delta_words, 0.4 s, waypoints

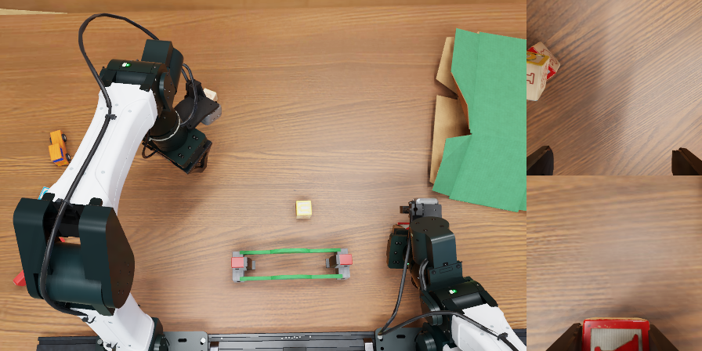R 265 857 181, 1 78 63, 100 0 -2, 29. L -148 750 295, 13 99 -4, 81 -13 -57, 61. Camera 882, -1 94 33, 100 1 0

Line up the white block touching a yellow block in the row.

R right 0 close 17 L left 38 up 5 away 66 tipaway 11 cw 13 tipleft 4 close 2
